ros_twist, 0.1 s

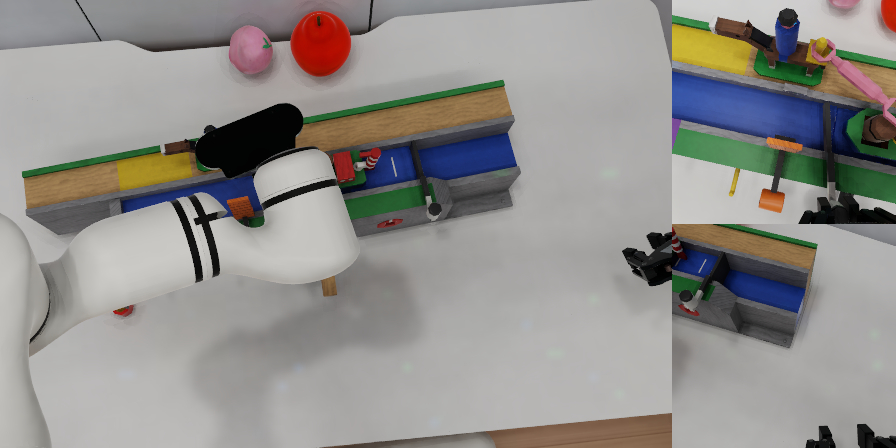R 291 -315 171, 32 14 -94, 41 -91 0, 28. L 362 73 134, 17 6 -98, 33 -94 0, 16. Camera 165 48 932, 25 -3 -97, -12 -99 0

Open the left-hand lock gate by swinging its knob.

right_twist: {linear: {x: 0.000, y: 0.000, z: 0.000}, angular: {x: 0.00, y: 0.00, z: 0.00}}
right_gripper: {position: 0.028}
left_twist: {linear: {x: 0.015, y: -0.032, z: 0.000}, angular: {x: 0.00, y: 0.00, z: 0.00}}
left_gripper: {position: 0.013}
